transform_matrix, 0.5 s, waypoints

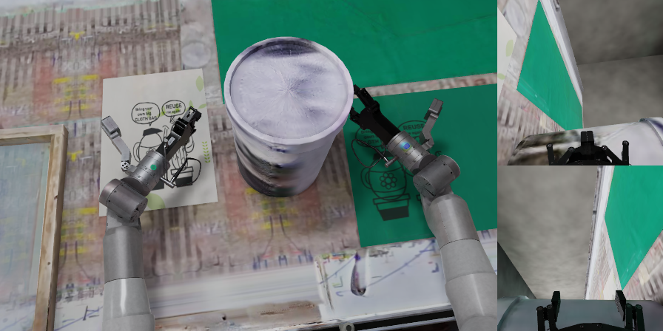R 677 -273 151, 86 50 -4, -3 -2 -100, 70. L 680 96 162, 77 -63 -8, -1 -13 99, 0. Camera 114 52 1071, 42 -6 -90, -13 -99 0
right matrix: 0.501 -0.034 0.865 0.677 -0.866 -0.020 0.500 -0.273 0.000 -0.999 -0.039 0.151; gripper: 0.070
left matrix: 0.638 -0.006 0.770 0.680 0.763 -0.128 -0.634 0.096 0.102 0.992 -0.077 0.162; gripper: 0.000

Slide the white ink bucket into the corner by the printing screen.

right matrix: 0.501 -0.034 0.865 0.677 -0.865 -0.019 0.501 -0.273 -0.001 -0.999 -0.039 0.151
left matrix: 0.632 0.017 0.775 0.691 0.774 -0.060 -0.630 0.079 0.036 0.998 -0.051 0.159
